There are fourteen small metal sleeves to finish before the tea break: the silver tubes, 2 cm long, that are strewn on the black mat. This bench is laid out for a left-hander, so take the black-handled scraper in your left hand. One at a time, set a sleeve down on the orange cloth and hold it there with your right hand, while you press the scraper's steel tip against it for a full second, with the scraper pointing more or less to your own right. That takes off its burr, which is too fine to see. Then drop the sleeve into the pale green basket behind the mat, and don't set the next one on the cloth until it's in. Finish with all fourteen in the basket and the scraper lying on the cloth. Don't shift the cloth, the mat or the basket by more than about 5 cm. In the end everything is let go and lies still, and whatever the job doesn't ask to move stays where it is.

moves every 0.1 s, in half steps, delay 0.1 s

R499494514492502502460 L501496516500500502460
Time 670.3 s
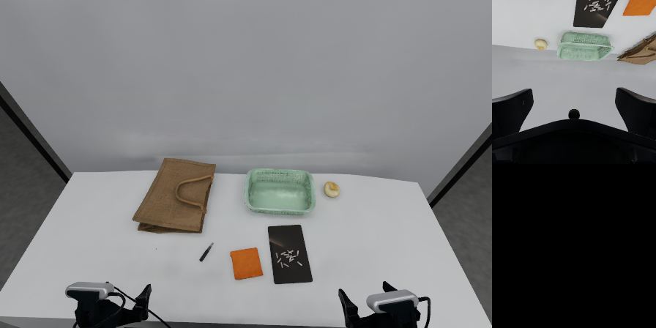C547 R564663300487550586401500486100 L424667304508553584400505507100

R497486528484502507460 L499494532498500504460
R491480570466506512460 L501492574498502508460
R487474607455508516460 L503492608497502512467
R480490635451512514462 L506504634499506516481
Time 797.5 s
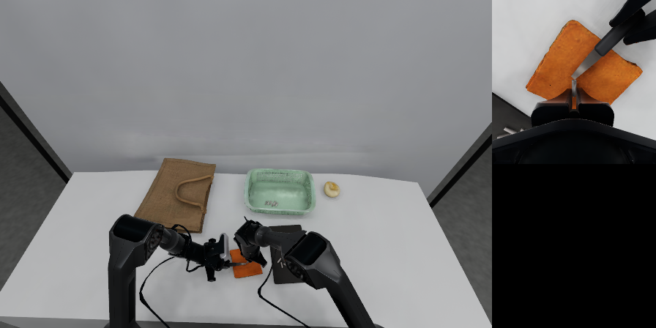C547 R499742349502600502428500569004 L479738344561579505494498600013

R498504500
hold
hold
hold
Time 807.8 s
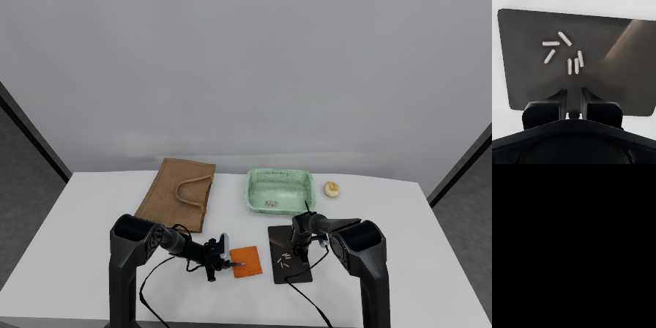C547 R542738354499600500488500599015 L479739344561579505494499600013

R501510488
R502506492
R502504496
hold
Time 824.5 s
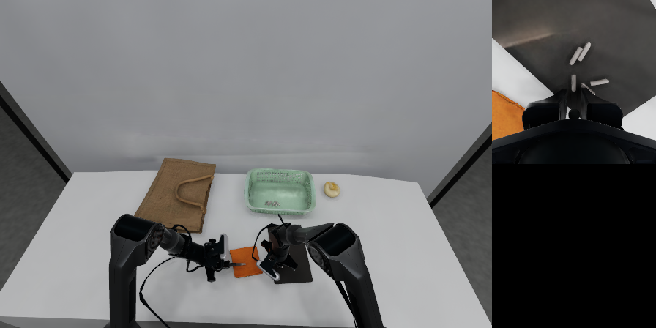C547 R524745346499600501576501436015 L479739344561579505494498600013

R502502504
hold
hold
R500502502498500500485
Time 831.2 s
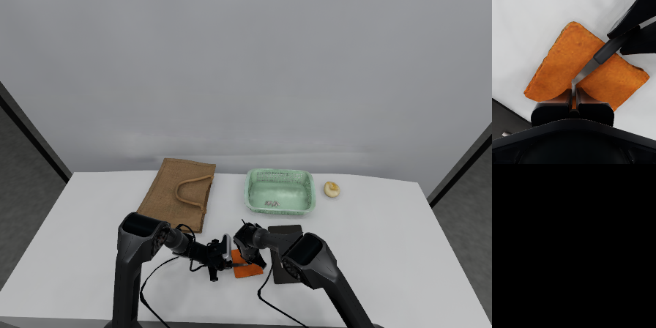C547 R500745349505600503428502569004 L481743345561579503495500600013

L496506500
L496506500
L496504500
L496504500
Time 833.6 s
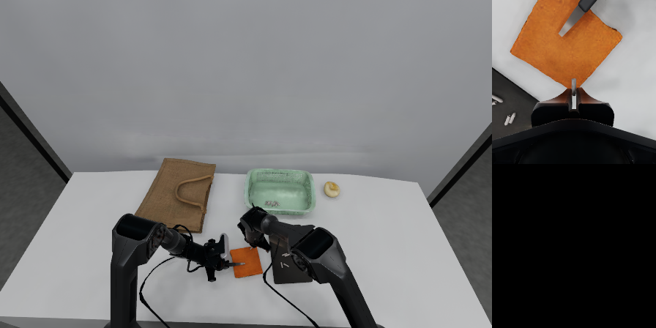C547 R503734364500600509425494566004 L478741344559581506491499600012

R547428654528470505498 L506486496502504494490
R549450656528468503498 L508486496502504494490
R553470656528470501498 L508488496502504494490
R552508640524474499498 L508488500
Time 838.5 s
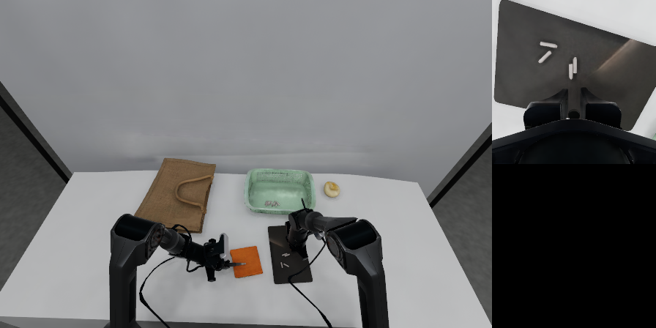C547 R540738357499600501468499595013 L479739344561579505493499600013

R506512490
R504510490
R502506494
R502504496
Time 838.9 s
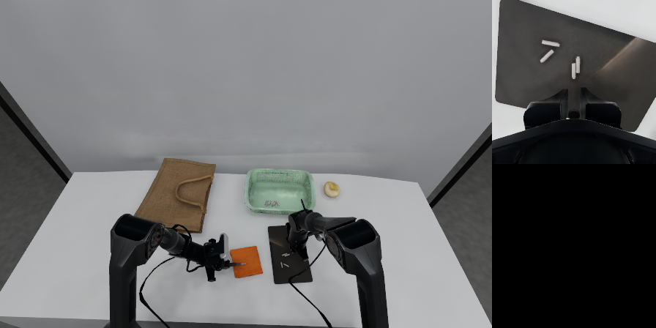C547 R540739357500600500468500595013 L479739344561579505493499600013

hold
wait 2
R498510498
R498522498
R498526498
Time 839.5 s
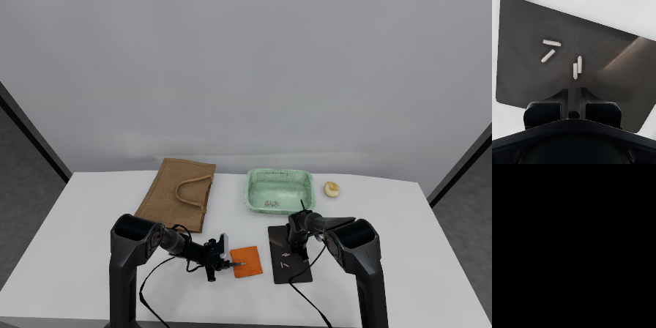C547 R541740356500600499468501595013 L479739344561579505493499600013

R496524500
R496518502
R496514502
R494508500
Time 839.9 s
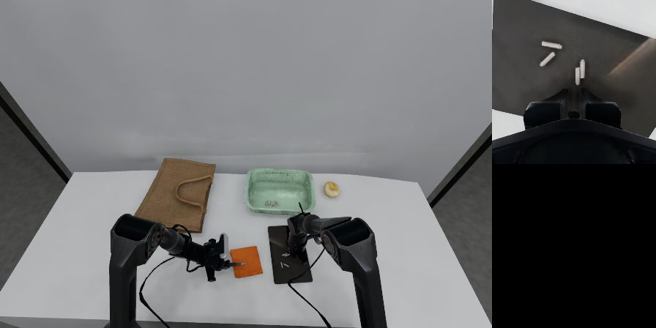C547 R540744355501600498468502595013 L479739344561579505493499600013

R490504500
R486500499
R482500497
R484500497
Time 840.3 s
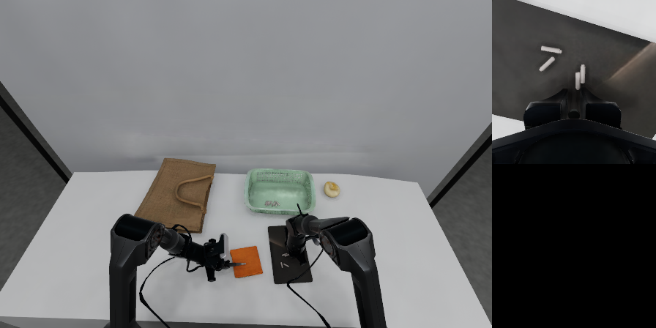C547 R539745355501600498468502595013 L479739344561579505493499600013

R486500499
R492500500
R494500502
R496498502
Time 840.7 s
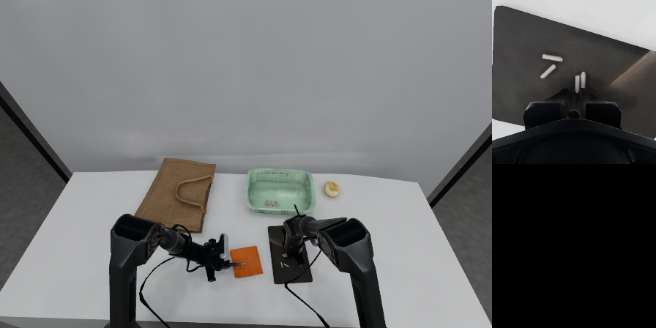C547 R537745354501600498468502595013 L479739344561579505493499600013

R496498502
R496498502
R498498504
R498498504
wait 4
R498500502500500502487
R498500502500500502487
hold
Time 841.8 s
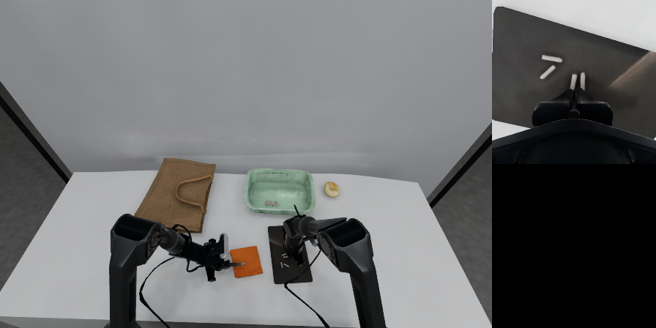C547 R537745354501600499468502595001 L479739344561579505493499600013

hold
hold
hold
hold
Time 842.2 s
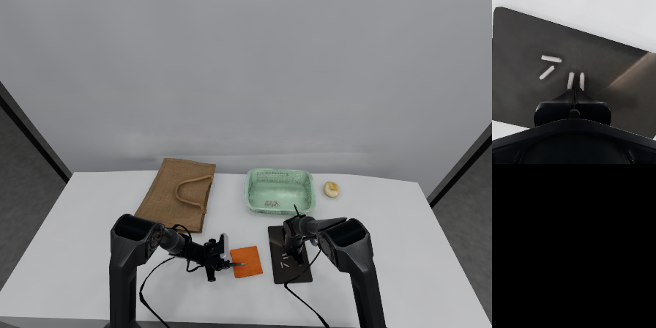C547 R537745355500600499468501595000 L479739344561579505493499600013

hold
hold
hold
R500486500500500500516
R500470498500500500516
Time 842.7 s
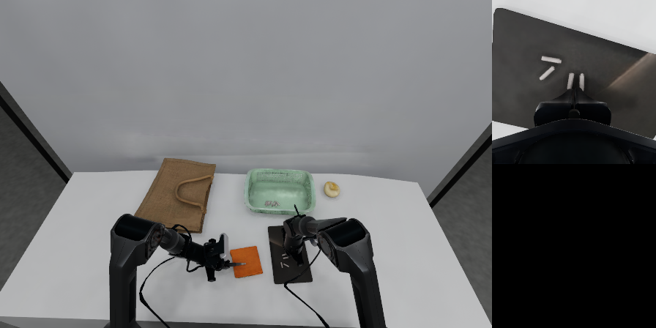C547 R537745355500600499468501595003 L479739344561579505493499600013

R500460494500468500510
R499454488500436498500
R499464478498402496500
R501476470498384496500
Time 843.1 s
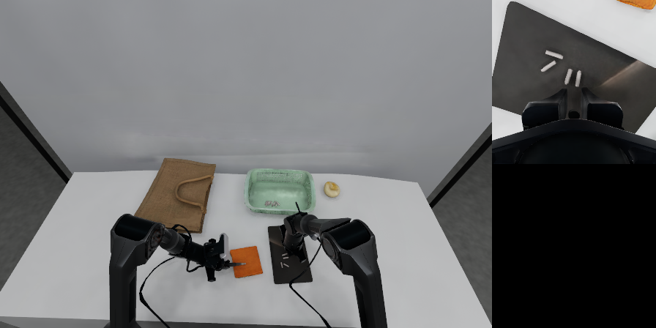C547 R536740356499600501449499586015 L479739344561579505493499600013

R501486468498374496500
R499490470498370496500
R497492472500370496500
R497492474500368496500
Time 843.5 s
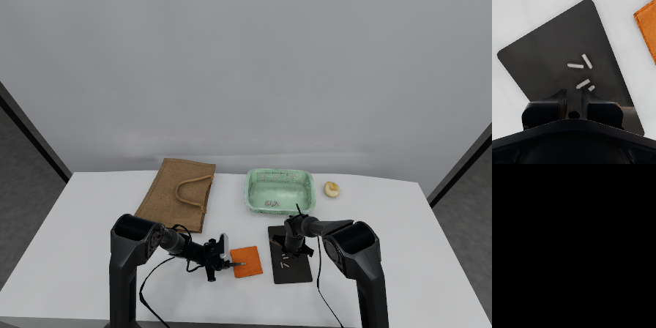C547 R536738351501600499405501532015 L479739344561579505493499600013

R495494474500368498500
R495496476502368498500
R493498474502370500500
R493500474502370500500
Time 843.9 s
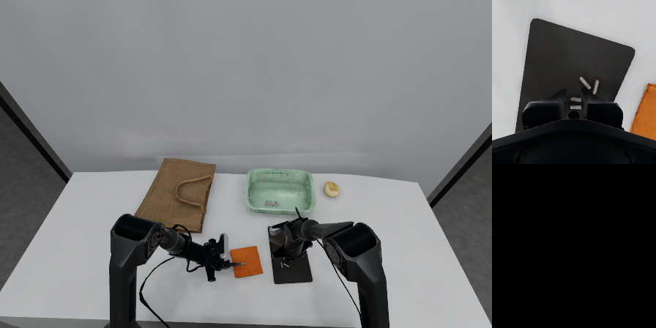C547 R536738347502600499409501459015 L479739344561579505493499600013

R495506478502396500500
R495510482502422500500
R496506490502458500500
R498502494502480500500
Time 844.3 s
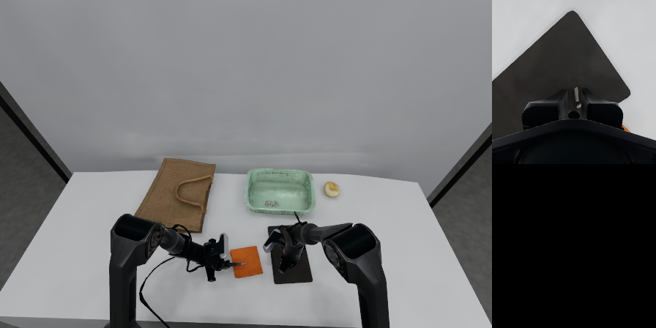C547 R535739344501600500445500417015 L479739344561579505493499600013

R502500494500492500500
R502500494
R504500494
R502500494
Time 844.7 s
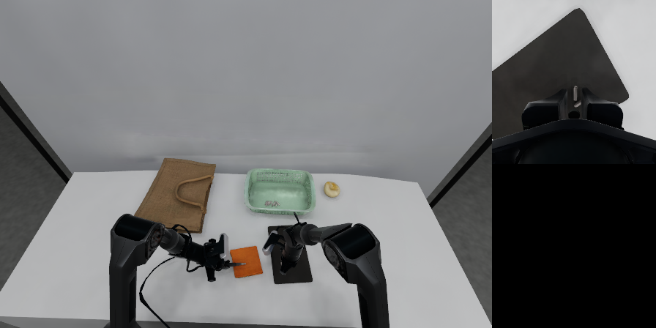C547 R534739344501600500450501413015 L479739344561579505493499600013

R502500494
hold
hold
hold
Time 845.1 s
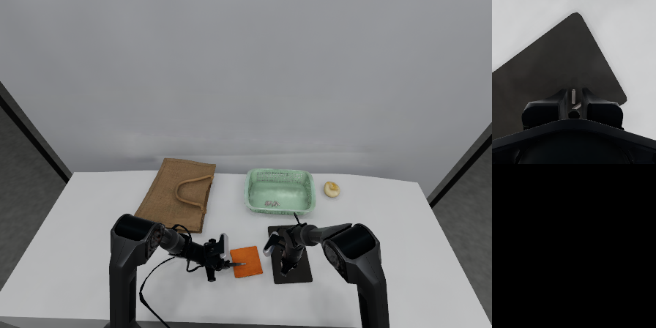C547 R535740343501600499450500413015 L479739344561579505493499600013

hold
R498508502
R500520502
R500526502
R502532500
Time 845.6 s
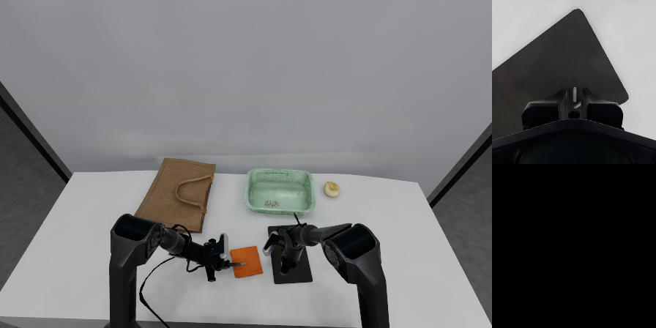C547 R534740344500600501450501413015 L479739344561579505493499600013

R504528498
R504524498
R504516498
R502512498
